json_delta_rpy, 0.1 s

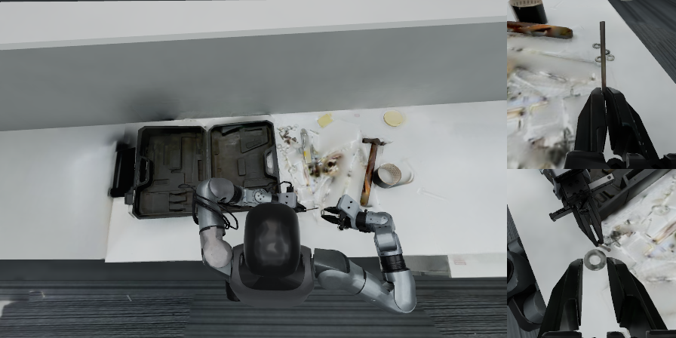R 158 -179 146, 26 75 -60, 85 -47 -23, 20. L 181 -118 78, -14 -93 -34, -99 14 1, 3. Camera -2 44 1022, 33 2 -94, 3 -100 -1

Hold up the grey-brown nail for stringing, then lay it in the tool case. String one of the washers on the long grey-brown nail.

{"right": {"grip": 0.10}, "left": {"grip": 0.00}}
